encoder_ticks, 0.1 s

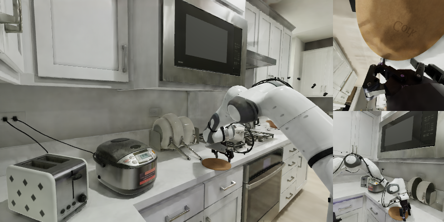R joints 4 44 -39 -96 14 144 50, 618 -395 3, 5 -32 -95, 100 10 2, 87. Camera 1 592 440, 79 -61 -9, -62 -79 1
2090,2549,1610,951,2203,3689,2615,87

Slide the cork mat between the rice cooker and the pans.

2156,2497,1575,875,2209,3634,2730,87
